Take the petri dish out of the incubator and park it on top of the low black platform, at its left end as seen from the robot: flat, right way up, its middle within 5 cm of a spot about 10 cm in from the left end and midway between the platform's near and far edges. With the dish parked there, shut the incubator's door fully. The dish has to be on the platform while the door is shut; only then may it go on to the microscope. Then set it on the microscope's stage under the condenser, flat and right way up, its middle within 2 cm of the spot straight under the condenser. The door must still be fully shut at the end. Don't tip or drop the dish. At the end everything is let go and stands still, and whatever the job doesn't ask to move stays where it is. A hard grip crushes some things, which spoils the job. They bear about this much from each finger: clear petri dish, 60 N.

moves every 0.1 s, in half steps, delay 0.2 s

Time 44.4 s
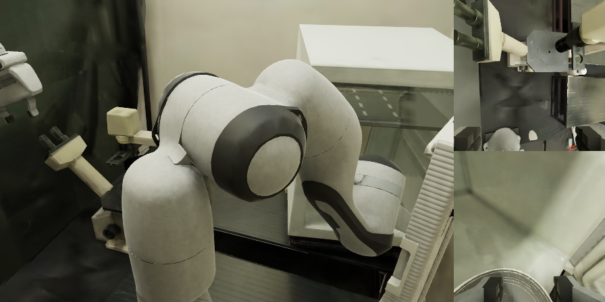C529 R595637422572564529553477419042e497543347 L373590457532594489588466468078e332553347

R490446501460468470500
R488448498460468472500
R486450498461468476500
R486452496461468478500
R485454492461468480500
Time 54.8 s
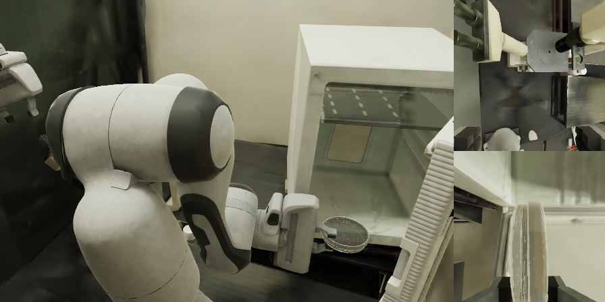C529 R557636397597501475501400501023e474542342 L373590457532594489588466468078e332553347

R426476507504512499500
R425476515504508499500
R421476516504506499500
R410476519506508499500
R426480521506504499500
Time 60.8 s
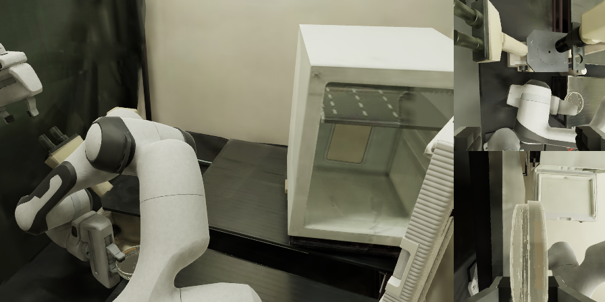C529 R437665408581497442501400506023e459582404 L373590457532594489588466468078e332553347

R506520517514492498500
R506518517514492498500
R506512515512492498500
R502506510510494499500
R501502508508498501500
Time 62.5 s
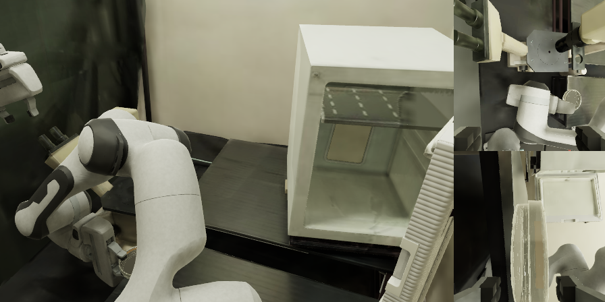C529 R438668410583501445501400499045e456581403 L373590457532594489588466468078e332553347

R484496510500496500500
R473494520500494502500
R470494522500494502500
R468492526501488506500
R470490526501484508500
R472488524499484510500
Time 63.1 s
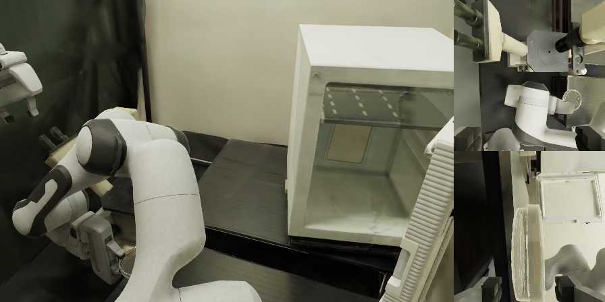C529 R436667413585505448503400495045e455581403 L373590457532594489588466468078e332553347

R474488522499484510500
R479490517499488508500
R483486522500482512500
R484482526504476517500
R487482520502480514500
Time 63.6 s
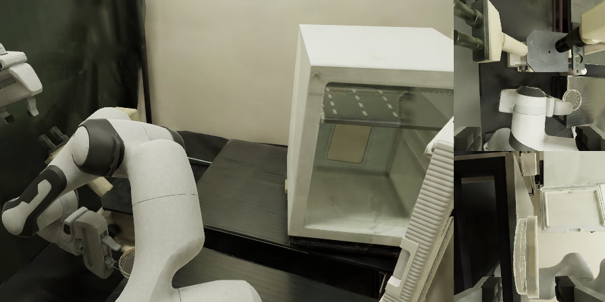C529 R433667416589509456508400494045e454580402 L373590457532594489588466468078e332553347

R491482509501486510500e497472479
R498484500499492506500e499476482
R502490498497496504500
R505492497
R507494497
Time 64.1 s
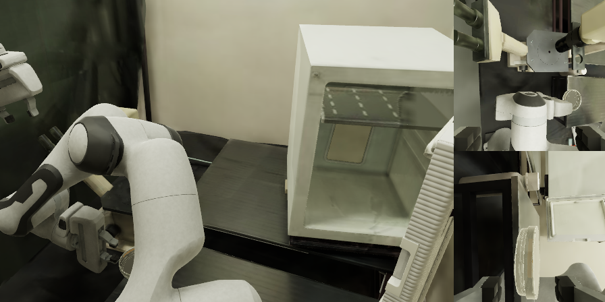C529 R430665419591516463514401493045e454578400 L373590457532594489588466468078e332553347

R506496499
R504496499
R502496500
hold
hold
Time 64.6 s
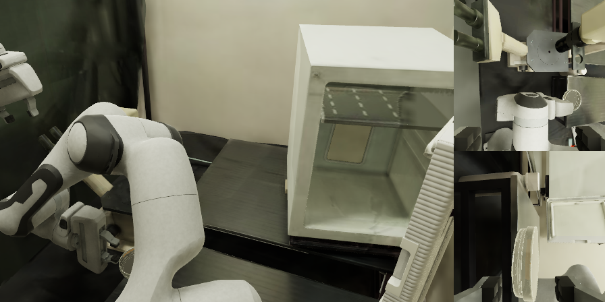C529 R431665419592516463515401494045e454577399 L373590457532594489588466468078e332553347

hold
hold
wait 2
R500502500500500500495
R498502500500500500495
R498502500500500500493
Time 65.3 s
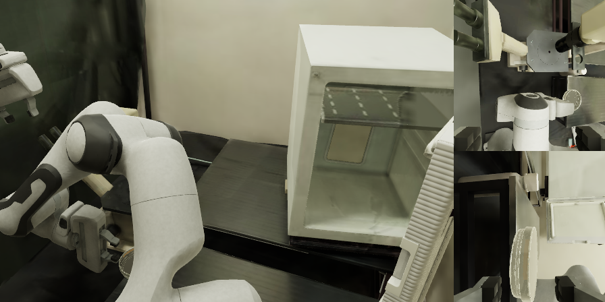C529 R431664419592516464515401494039e453577399 L373590457532594489588466468078e332553347

R498502500500500500493
R498500500500500500495
R498500500500500500493
R498500500500500500493
R500500500500500500493
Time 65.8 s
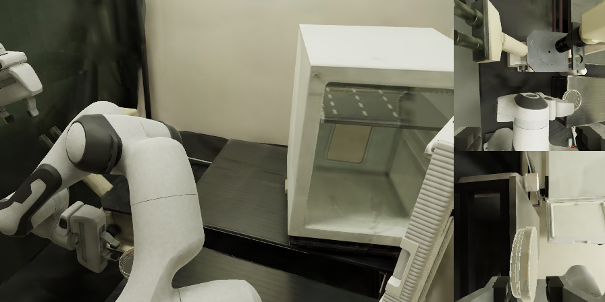C529 R431664419592516464515401494023e453577399 L373590457532594489588466468078e332553347

R500500500500500500494
R500500500500500500493
R500500500500500500496
R500500500500500500495
R500500500500500500496
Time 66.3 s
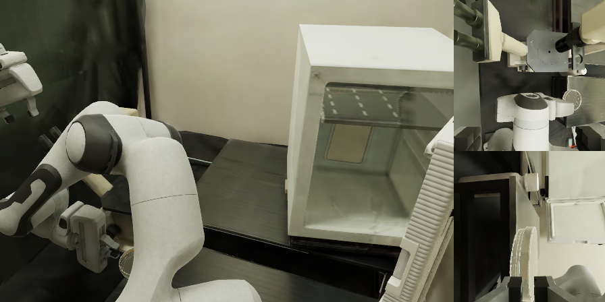C529 R431664419592516464515401494001e453577399 L373590457532594489588466468078e332553347

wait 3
R513500494500500500506
R528500490
R547500483
R564498477
R570494476
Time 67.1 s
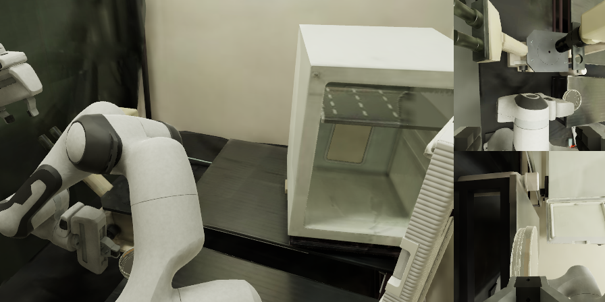C529 R433665418592515464514401495000e454576398 L373590457532594489588466468078e332553347

R568490476
R558490478
R541490484
R532490487
R526492488
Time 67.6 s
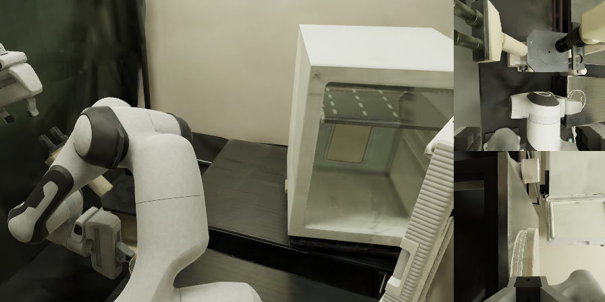C529 R443665414592514463513401494000e459571397 L373590457532594489588466468078e332553347

R526492490
R526494490
R528494490
R528492490
R524492491
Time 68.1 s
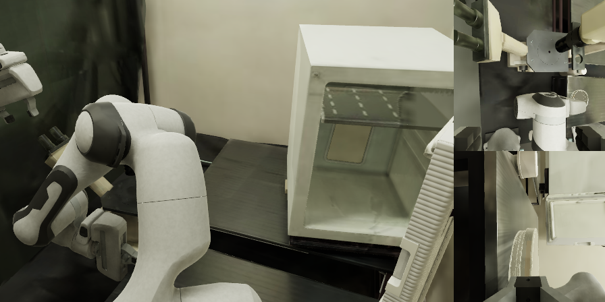C529 R447665412592515464513401494000e461569395 L373590457532594489588466468078e332553347

R517492494
R513492496
R509494497
R506494499
R506494499
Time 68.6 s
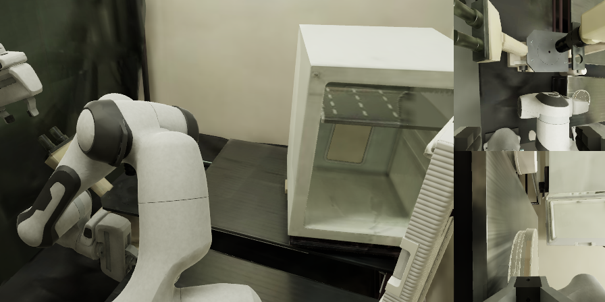C529 R449665412592515464513401494000e462567394 L373590457532594489588466468078e332553347

R506494499
R506494499
R504494499
R502496498
R500500500
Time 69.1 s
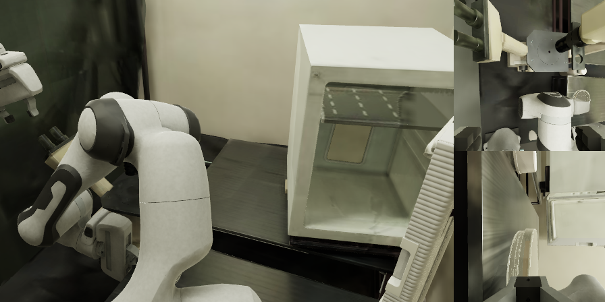C529 R450664412592516464515401494000e463567394 L373590457532594489588466468078e332553347

hold
hold
hold
R509458497506500503500
R517412496513500506500
R538374489521500509500
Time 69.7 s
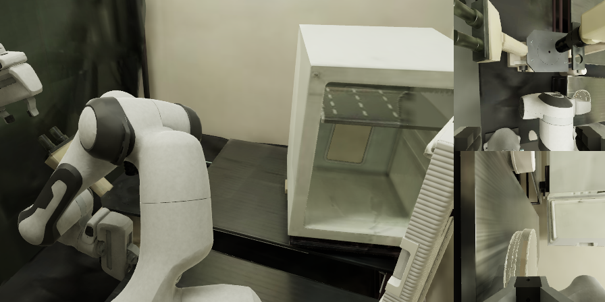C529 R450664411592516464515401494000e464563390 L373590457532594489588466468078e332553347

R558348480527500512500
R575342469530502515500
R583348458532504517500
R588356450532506519500
R587362448531506521500
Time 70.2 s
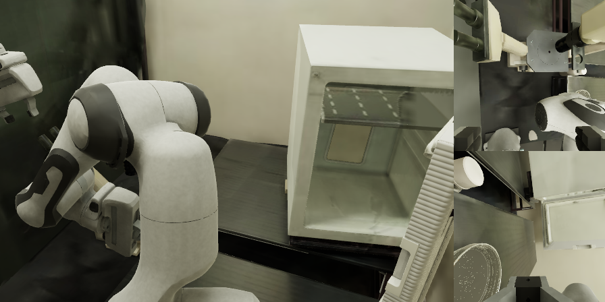C529 R459641412591527468521404481000e468550367 L373590457532594489588466468078e332553347

R587368448531506521500
R586372450531508523500
R586378452531510525500
R584382454530510527500
R581386456530510529500
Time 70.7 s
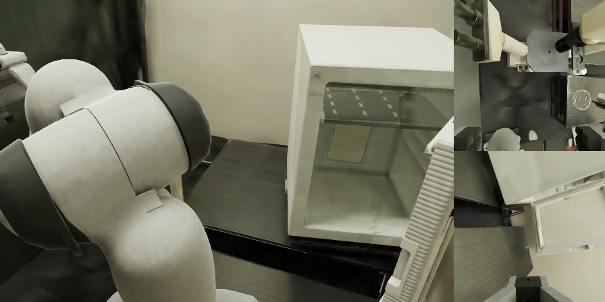C529 R476614406588539473528411464000e470545324 L373590457532594489588466468078e332553347

R581388458530508527500
R583390460531508525500
R587390462531508523500
R590392463531510521500
R592392465529512521500
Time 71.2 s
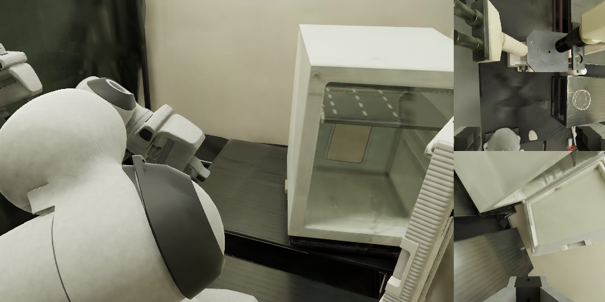C529 R495590398579557475536425444000e472554297 L373590457532594489588466468078e332553347

R594390467529516521500e498530457
R597390470529520521500e489520476
R604390469530524519500
R608392470530526519500
R612398468530530519500
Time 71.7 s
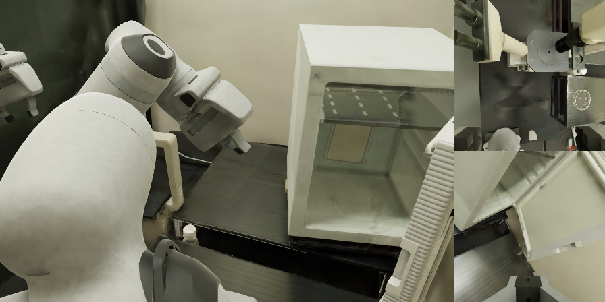C529 R512573391571567479537439430000e473560288 L373590457532594489588466468078e332553347

R616402469528532516500
R620408467528536514500
R624412470526540514500
R614424479522538513500
R605436487519536511500
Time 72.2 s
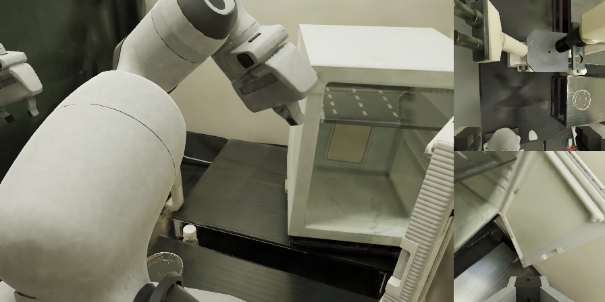C529 R535554381560577481524459412000e471559289 L373590457532594489588466468078e332553347

R598444494517536509500e503450573
R572460503511528508500e505458563
R573462501511530508500
R577462499513532508500
R588458495517536509500
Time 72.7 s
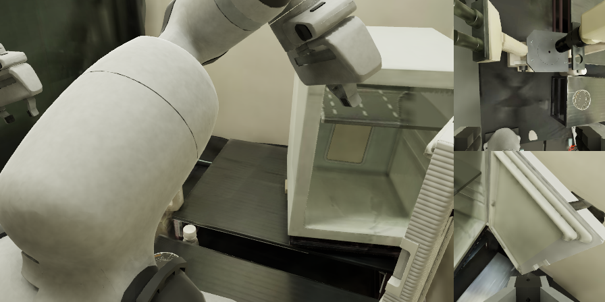C529 R549547376555581479513467406000e470556294 L373590457532594489588466468078e332553347

R573466499515530508500
R577468499517532509500
R581468500517534507500
R589464497521536509500
R575472501517530509500
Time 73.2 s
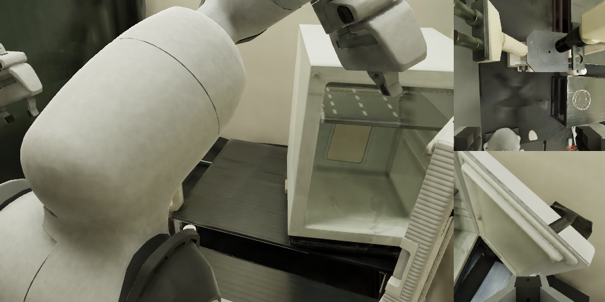C529 R562541372551583478499475403000e472551301 L373590457532594489588466468078e332553347

R579474502519530511500
R580476504521532511500
R589474503523536511500
R574480507519530511500
R579486510519530511500
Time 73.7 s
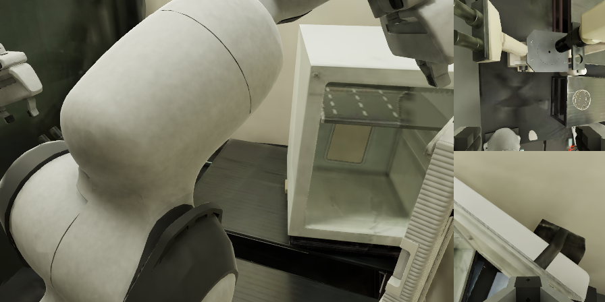C529 R576536368546586478486483402000e477548308 L373590457532594489588466468078e332553347

R585490513520528513500
R596494510524530514500
R579494512521526511500
R581502512518526513500
R583512514518524513500
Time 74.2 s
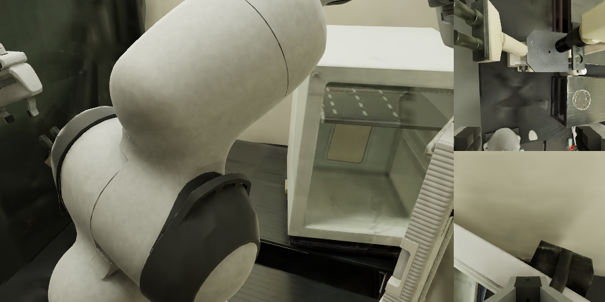C529 R590535365539591482474492404000e483544317 L373590457532594489588466468078e332553347

R591520514520524515500
R577516513514520512500
R561534511509516509500
R547552513507510505500
R534560515507508505500
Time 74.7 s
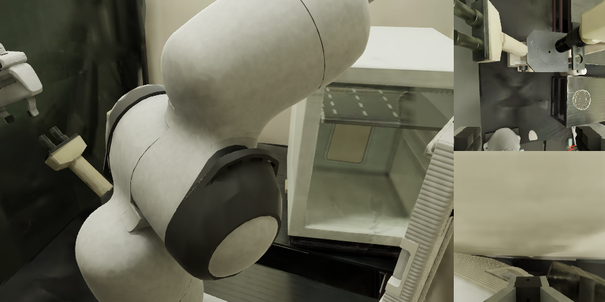C529 R603540363531594487464499407000e489543324 L373590457532594489588466468078e332553347

R520572513507506505500
R510578514507506505500
R499560518507506505500
R489540519510506503500
R473516532510506501500
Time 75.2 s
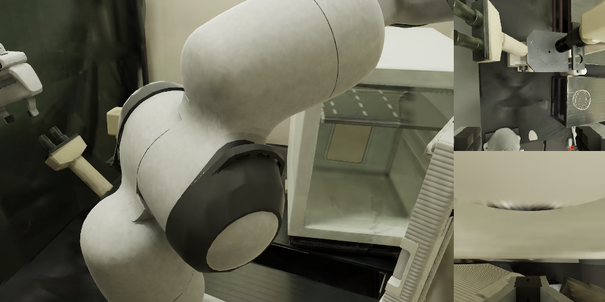C529 R608551364530594486464497407000e490543325 L373590457532594489588466468078e332553347

R459504546510506501500e483500493
R435500557508508501500e472500484
R416502558508508501500
R429506542506508503500
R423508543505508505500
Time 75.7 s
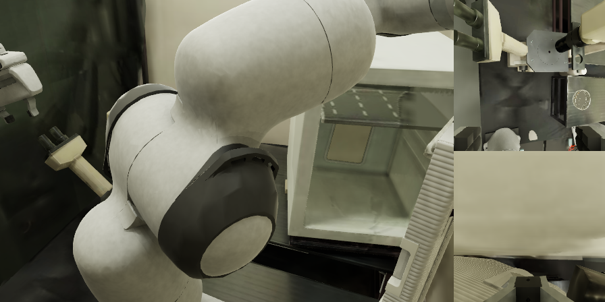C529 R603552370531594487465499406000e487543323 L373590457532594489588466468078e332553347

R418508546503508505500
R434508535503508505500
R431510544501508504500
R428510552501508504500
R441510542501510506500
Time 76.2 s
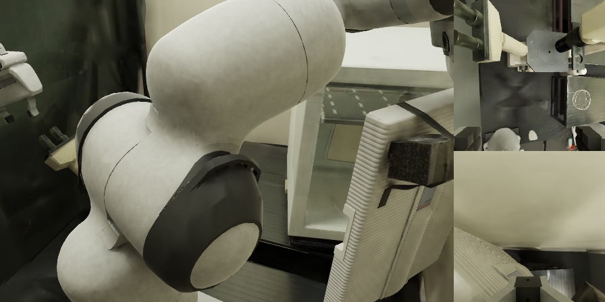C529 R592552378531594490465501406000e483543320 L373590457532594489588466468078e332553347

R439510554499510506500
R438510564501508506500
R450510553501508506500
R450510561503508507500
R454510564503508509500
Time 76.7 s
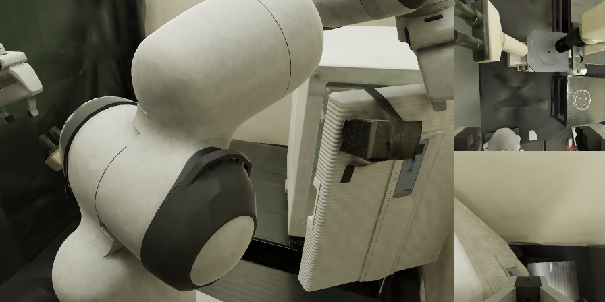C529 R583552387532594489465501406000e481543320 L373590457532594489588466468078e332553347

R458510565503508509500
R462510563503508509500
R471512560502510510500
R476512555502510510500
R480512550502510510500
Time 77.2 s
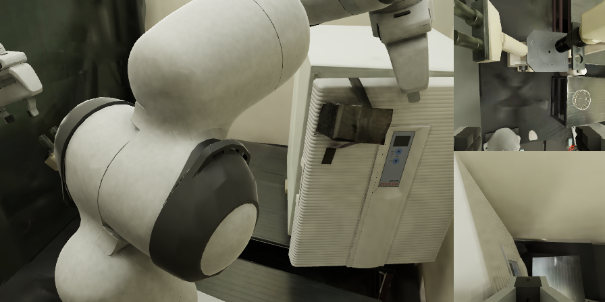C529 R578552394534594489466502406000e481543321 L373590457532594489588466468078e332553347

R483508546502510510500
R485506544502510510500
R488504543502510510500
R489504545502510510500
R489504545502510510500
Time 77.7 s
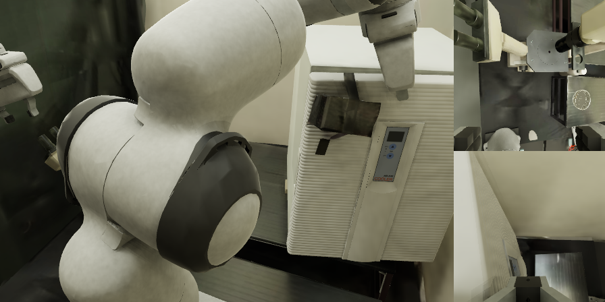C529 R576553399533594489466501406000e482543323 L373590457532594489588466468078e332553347

R490502539502510510500
R491502535502510510500
R492502529502510510500
R492502527501510510500
R490502525501510510500
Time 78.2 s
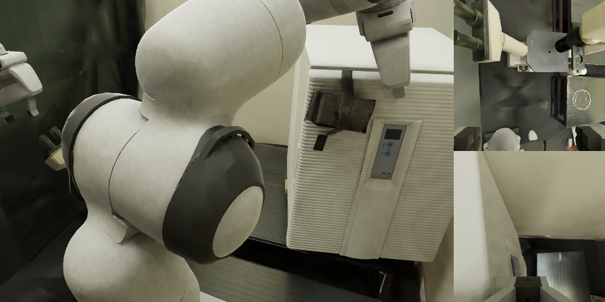C529 R576553401533594489466501406000e482543324 L373590457532594489588466468078e332553347

R490502525502510510500
R494502523501508508500
R497502522503504505500
R499502522
R499502522
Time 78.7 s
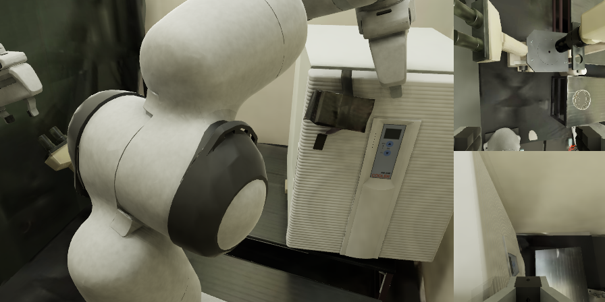C529 R575553401529595487462499408000e483542326 L373590457532594489588466468078e332553347

R499502522
R499502522
R499502522
R499502522
R499502522
R499502522
R499502522
R485476492502498498500
R471450463503496496500
R454440443503492492500
R441438424502488488500
R430442413500484484500
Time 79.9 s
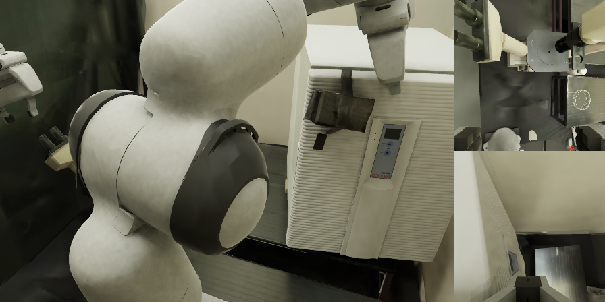C529 R573549400529595488462500408000e482543324 L373590457532594489588466468078e332553347

R445462423498484486500
R438476428497482481500
R434488429497480479500
R426492428495478477500
R438496438497482479500
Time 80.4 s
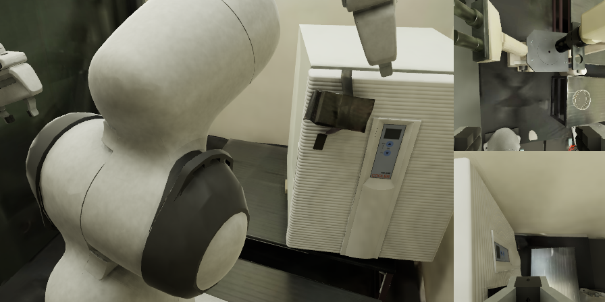C529 R561539390537593493469505405000e476546312 L373590457532594489588466468078e332553347

R432508439497478479500
R426518440495474479500
R418526441493470477500
R437524450495476479500
R440542457493474481500
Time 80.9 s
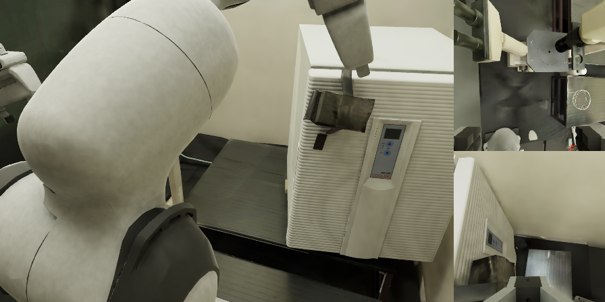C529 R549538384544590497480507402000e470552301 L373590457532594489588466468078e332553347

R443558465490472484500
R440572471486468484500
R455560475488474484500
R459566480488472486500e477558436
R460574482486470488500e481558440
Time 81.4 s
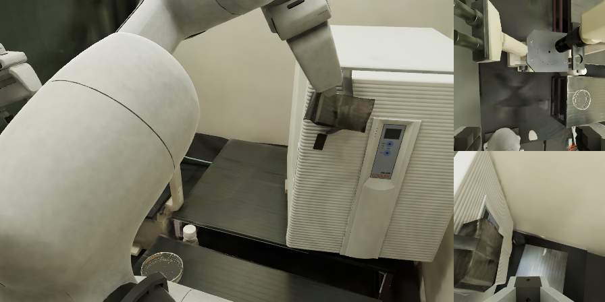C529 R537546380547588500494503400000e466559290 L373590457532594489588466468078e332553347

R457584488483468489500
R465570489487474490500
R465576493487472492500
R464582495486470496500
R462592496484468498500
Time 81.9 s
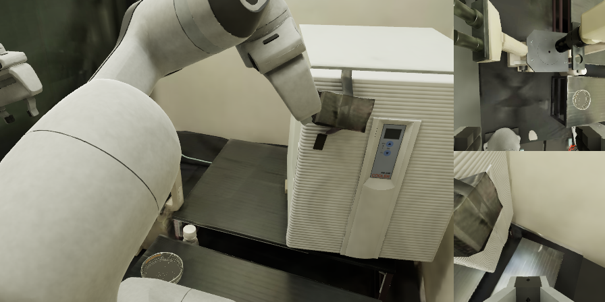C529 R529557380548588497508492401000e466565284 L373590457532594489588466468078e332553347

R468576495490474497500
R468580499490474499500
R467584501490472501500
R463596503488468502500
R472578500490474501500
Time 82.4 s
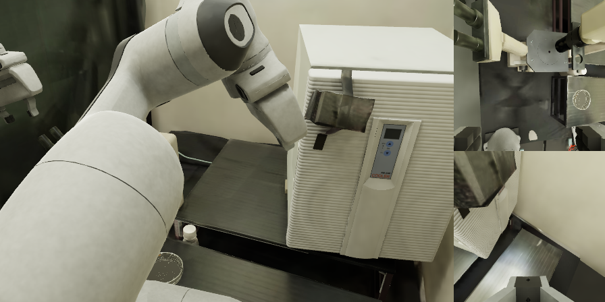C529 R524570382547588494522483404000e468568280 L373590457532594489588466468078e332553347

R471582502490474502500e498538469
R471586504490472502500
R469594505489470504500
R476578500492476501500
R473580502491474503500
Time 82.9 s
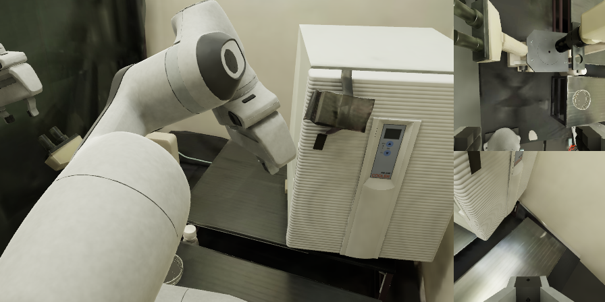C529 R518584384543590491535474410000e471569278 L373590457532594489588466468078e332553347

R469584503491472503500
R467594505491468505500
R473578502493474503500
R473582502493474503500
R471586504493472503500
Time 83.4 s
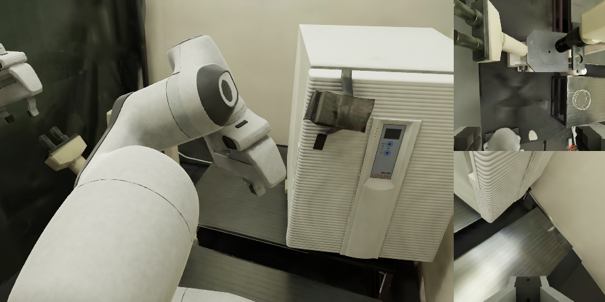C529 R513598387541591489548468418000e474570277 L373590457532594489588466468078e332553347

R467594505491470505500
R475578502495476503500
R473580504493474503500
R471584508493472503500
R466594511491470505500
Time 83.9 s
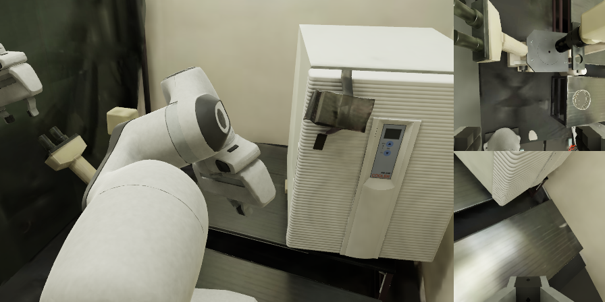C529 R508611389539591487558465427000e479570277 L373590457532594489588466468078e332553347

R474578508491476503500
R472582510490476502500
R470586512488474502500
R465596515486472502500
R472580512488476500500
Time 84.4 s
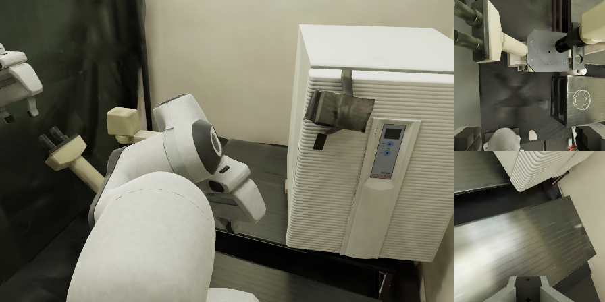C529 R503624390538592488569463437000e483568278 L373590457532594489588466468078e332553347

R470582512488476500500
R468584513486476500500
R464590513486474500500
R470578510486478500500
R473572508488480498500
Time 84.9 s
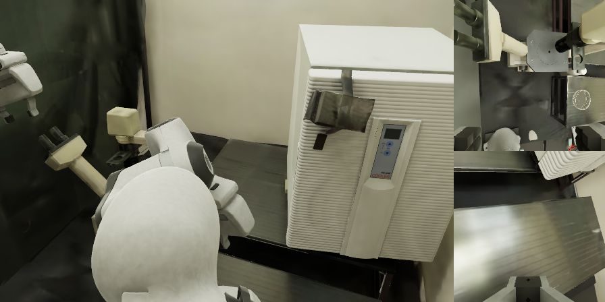C529 R496639393539591486577459451000e486561285 L373590457532594489588466468078e332553347

R475564506488482498500
R477558505490484499500
R479552503492486499500
R482546501494488499500
R484540500496490497500
